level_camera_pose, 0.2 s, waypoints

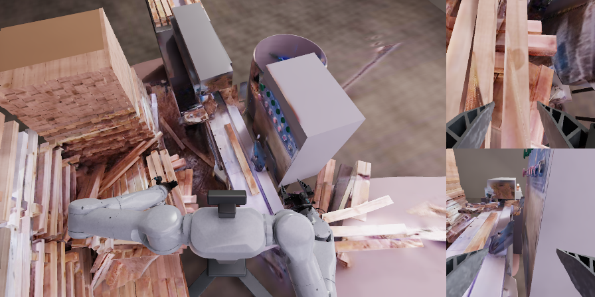R 302 1047 380, -25 24 94, 96 -3 26, 78. L -315 1240 441, 4 84 54, 91 -25 34, 49. Camera 1206, -1 88 48, 100 2 0
R575762345475524594596497526078 L421810360504584554591475534049

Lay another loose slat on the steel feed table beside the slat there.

L421813361504584554591475534049
